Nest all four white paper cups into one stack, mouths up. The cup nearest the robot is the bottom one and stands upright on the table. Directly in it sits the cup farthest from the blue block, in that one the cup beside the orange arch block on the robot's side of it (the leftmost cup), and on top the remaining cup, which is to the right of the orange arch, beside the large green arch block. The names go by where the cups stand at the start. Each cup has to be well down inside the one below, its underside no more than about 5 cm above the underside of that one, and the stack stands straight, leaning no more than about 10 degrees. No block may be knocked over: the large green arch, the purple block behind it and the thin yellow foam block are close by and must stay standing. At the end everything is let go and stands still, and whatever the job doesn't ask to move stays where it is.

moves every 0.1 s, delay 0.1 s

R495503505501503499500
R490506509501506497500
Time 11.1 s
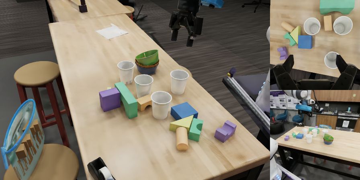C536 R541598453486596474454516587088e668521483

R481511519502509496492
R471514528502511495492
R473511525502509496494
R469512527503508497500
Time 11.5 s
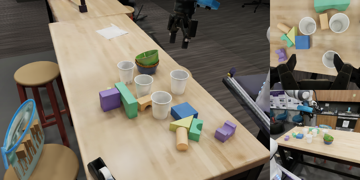C536 R538602457488596476461518590080e664521482

R466512528503508497500
R463513531503508497500
R460515534503508497491
R458517535503509497491
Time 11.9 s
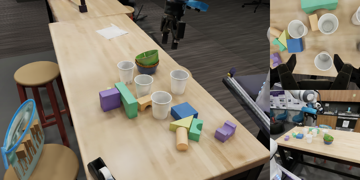C536 R530606464489597478468517593079e656521481

R458517534502508497494
R457517534502508497500
R457517533502508497500
R457516531501508497500
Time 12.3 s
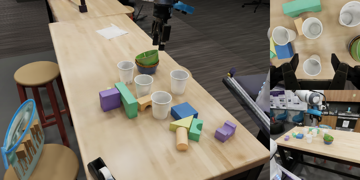C536 R521612475491598482475516596071e644522479

R458516531500509497492
R458516531500509496492
R459516531500508496494
R460516530500508496500
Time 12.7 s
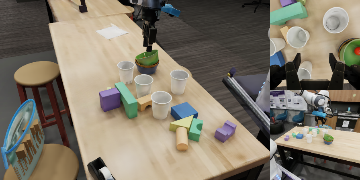C536 R510617484492598484483514598063e632525478

R460517530500508495500
R461517530500508495500
R462518528500508495492
R466517525500508496492
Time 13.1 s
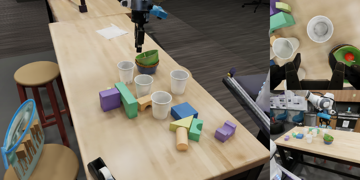C536 R501623494494599486491513599062e619531477

R470516521500508496494
R476511515500506497500
R481509511500506497500
R485508508500506497500
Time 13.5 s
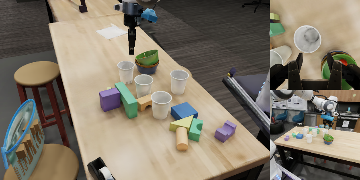C536 R494629500497599488498512599055e610537478

R488507506499506497500
R489507505499506497500
R490506505499505497500
R492504505499504498500
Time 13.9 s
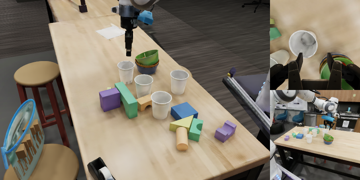C536 R491632502498599489502511599054e606540478

R493505503499503499500
R494505503499503499500
R495504502
R495502502
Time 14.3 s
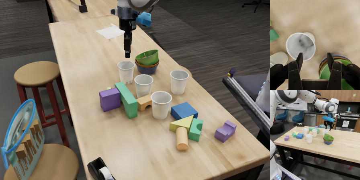C536 R491634502499599489504511599054e604541478

R495500501
R495499501
R495499501
R496499501
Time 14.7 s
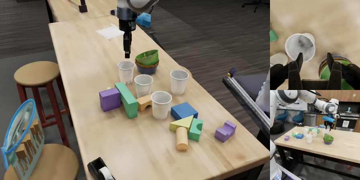C536 R490634503499599489505511599054e604542478

hold
hold
hold
hold
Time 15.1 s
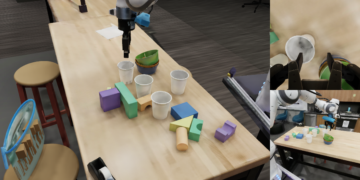C536 R489634503499599488506512599054e603543478

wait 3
R500509499
R500517498
R499520498
R499522498
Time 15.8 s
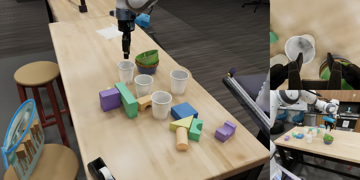C536 R489635503500599488506512599054e602543478

R498520499
R497517499
R498515498
R498512498
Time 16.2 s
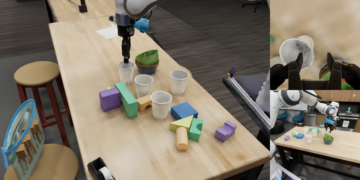C536 R489641503502599488507512599054e600545478

R499511498500499503500
R499511497500498503500
R500509497500498503500
R500507497500498503492
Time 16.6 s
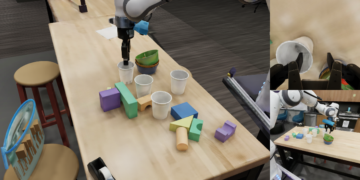C536 R489644503501599488508512599054e599546478

R500505497500498503492
R500504497500498502488
R500504497500498502493
R500504497500498502488
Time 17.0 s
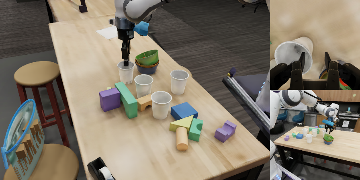C536 R489645503501599488508512599042e599546478

R500504497500498502493
R501502498499498502488
R502500499499499501493
R502498500499500501488
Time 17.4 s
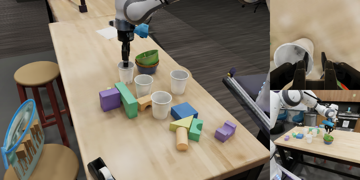C536 R488647502500599488506512599028e599546478

R502497500500500500493
R502496500500500500477
R502497499500500500482
R502498500500500500486
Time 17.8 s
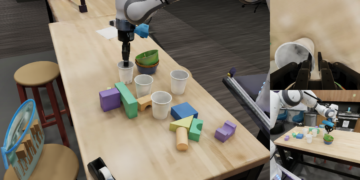C536 R488646502499599488506512599011e599546478

R502500500500500500493
R501501501500500500493
R500501501500500500493
hold
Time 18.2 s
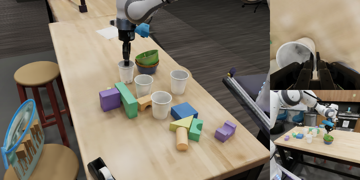C536 R489646502499599488506512599007e600545478

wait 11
R502493500
R504485499
R504469499
R505454499
R507436499
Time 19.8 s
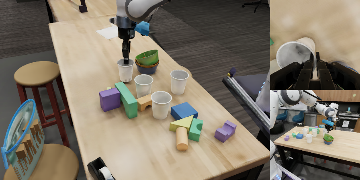C536 R488642502497599487505513599007e602544478

R508424501
R525429496502501497493
R541439490502502497493
R552463485502502496493
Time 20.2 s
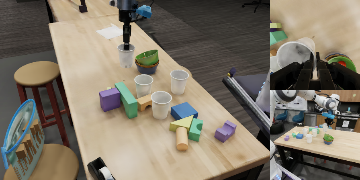C536 R490622500496599486503514599007e608538479

R558482481502502496493
R561496480502502496493
R551502485502502497493
R549503486502503498493
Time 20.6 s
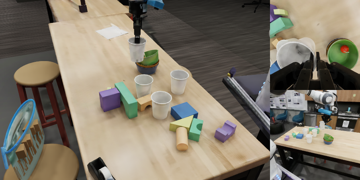C536 R503614495499599487503513599007e620530478

R549502486502503499493
R552501484502503500493
R544500487
R545499485
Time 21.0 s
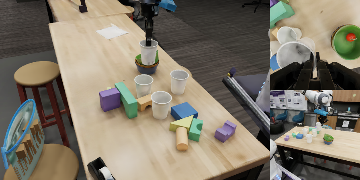C536 R515615491500599487504513599007e631525479

R547499485
R550500483
R542499486
R542500486
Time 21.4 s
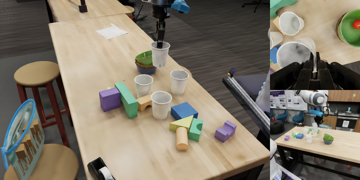C536 R527615486500599487504513599007e643522480

R540501487
R538503488
R531502491
R525505493
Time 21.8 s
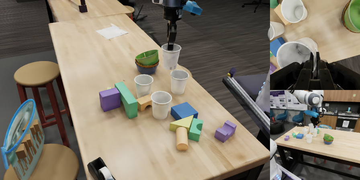C536 R537616482500599487504513599007e653521481

R519507496
R515509497
R512509498
R511507498
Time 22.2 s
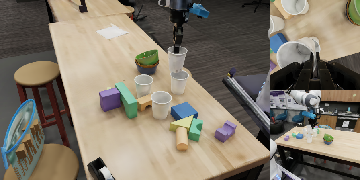C536 R543618480499599487504513599007e659520482

R508505499
R506505500
R505506501
R504506501
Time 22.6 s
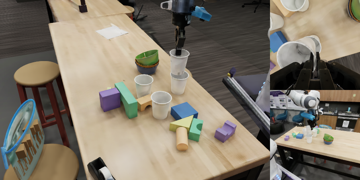C536 R544620479499599487504513599007e660520482

R503504501
R502501502
R501499502
R501498502
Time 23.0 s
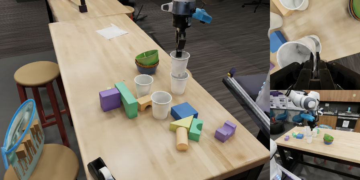C536 R545622479499599487504513599007e660520482

R501498501
hold
hold
hold
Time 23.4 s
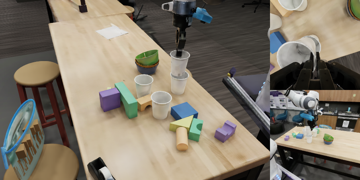C536 R545621479499599489506511599007e661521483

hold
hold
hold
hold
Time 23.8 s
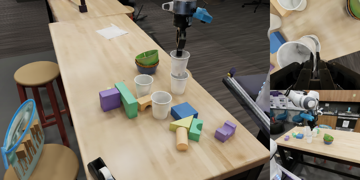C536 R545621480499599488506512599007e661521483

hold
R501501500
R503502501500499499493
R504505501
R504507501500500498493
R503506501
R502507501500500498493
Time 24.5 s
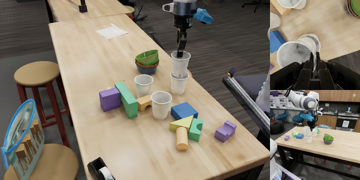C536 R546623480500599488506512599007e661521483

R501509501500500497493
R500509501
R499511501
R499512501
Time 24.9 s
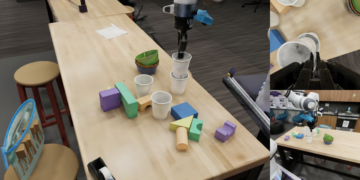C536 R548624480501599488507512599007e661521483

R498512500
R497512500500499500493
R497512500
R498511501499499501493
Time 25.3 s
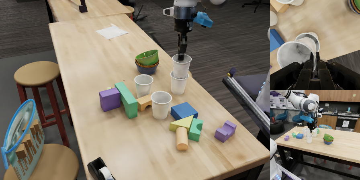C536 R548627480501599489507511599007e660521483

R498512501
R498512501499499501493
R498511500
R498512500
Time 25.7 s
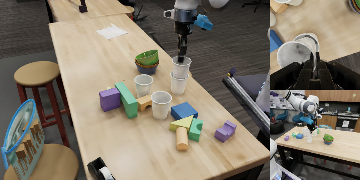C536 R548629480500599489507511599007e660521483

R498512500
R497511500499498501493
R497512500
R497513500
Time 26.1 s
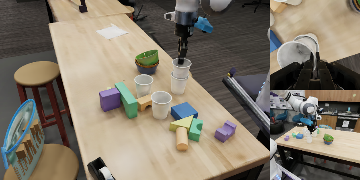C536 R548631480499599489507511599007e660521483

R497512500
R497512500
R497512500
R497512500
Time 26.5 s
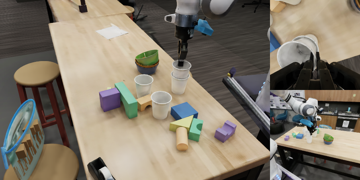C536 R548634480498599489507511599007e659521483

R496512500
R496513500
R497513499
R497515499
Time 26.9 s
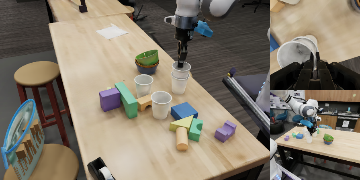C536 R548635480498599489506511599007e658521483

R497518499
R498519498
R500500500500500500493
hold
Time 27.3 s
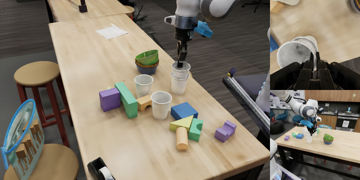C536 R548636481497599489506511599007e658521483

hold
hold
R500500500500500500540
R500500500500500500540
R500500500500500500540
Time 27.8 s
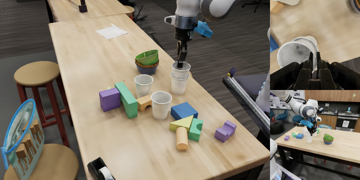C536 R548636481497599489506511599010e658521483

R500499500500500500531
R500492501500500500522
R500485502500500500513
R499471499
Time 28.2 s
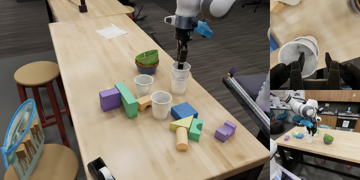C536 R548635480497599490505511599049e659521483

R498458496
R491463483500502499500
R485472473500503498500
R481485464500503497500
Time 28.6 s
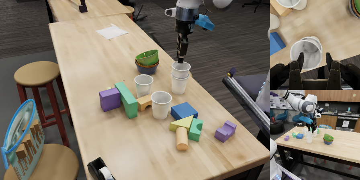C536 R546626478495599489506511599051e662521483

R485495471500502496500
R481501467499502496500
R478504464499503496500
R473505458498503496500
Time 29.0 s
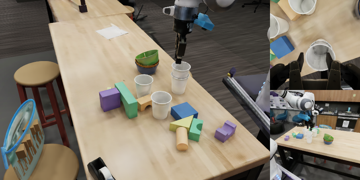C536 R542623469494599491508510599051e660520481

R477504465498503497500
R475505464498503497500
R473505462498504497500
R470506457498504497500
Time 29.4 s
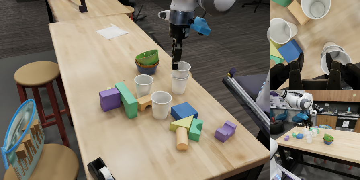C536 R538624459496599491510510599051e654520479

R474505464498503498500
R474510465498503498500
R476514468498503498500
R477515470498503498500
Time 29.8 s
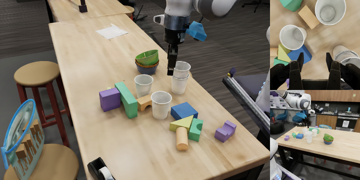C536 R532625450496599491513510599051e647521476

R479514473498503498500
R482515478498503498500
R485516483497503498500
R487516486497503498500
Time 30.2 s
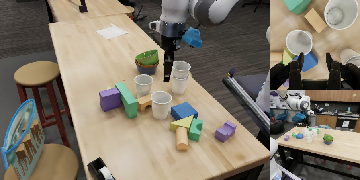C536 R529628444496599491515510598051e642522473

R489515487498503498500
R490513488498503499500
R491511488498502499500
R492511489498502499500
